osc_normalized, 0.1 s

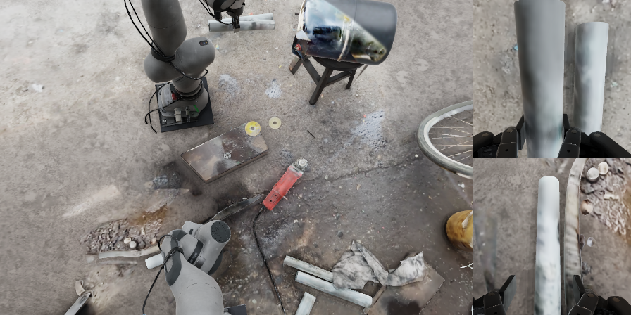R -101 -136 99, -42 -8 -91, -20 98 0, 71. L 253 816 81, 1 0 -100, 4 100 0, 43. Camera 88 -129 1465, 4 23 -97, 98 -18 0

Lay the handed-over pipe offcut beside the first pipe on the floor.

[-0.002, -0.022, -0.065, 0.002, 0.000, 0.013, -0.44, 0.002, -0.008, -0.083, 0.000, 0.000, 0.000, 0.94]
